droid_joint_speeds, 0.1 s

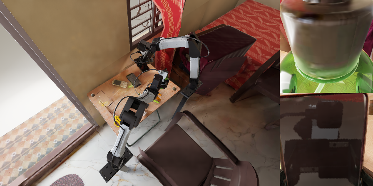R joints 27 107 87 -48 3 41, 392 -210 127, 35 12 -93, -21 -96 -20, 77. L joints -74 132 92 21 0 0, 183 -226 132, 27 -90 -33, -96 -28 0, 65. Camera -152 353 946, 38 -37 -85, -70 -71 0

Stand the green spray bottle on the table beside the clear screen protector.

[0.00, 0.00, 0.00, 0.00, 0.00, 0.00, 0.63, 0.00, -0.04, 0.00, 0.06, 0.01, -0.01, 0.75]
